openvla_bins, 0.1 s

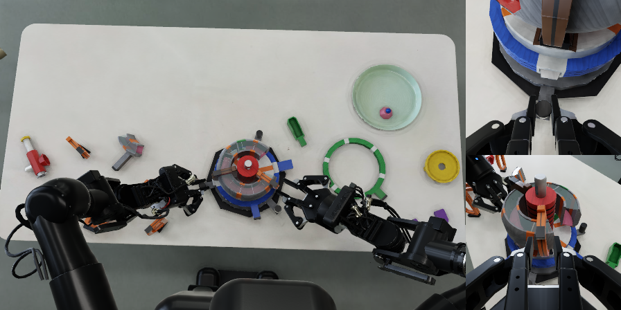R 120 76 1193, -72 -36 59, 56 -81 18, 28. L -79 79 1326, 61 -10 79, 40 89 -20, 19. Camera 1358, 0 -21 -98

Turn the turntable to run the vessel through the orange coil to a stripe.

126 127 130 128 128 126 85 128 128 128 128 128 128 50
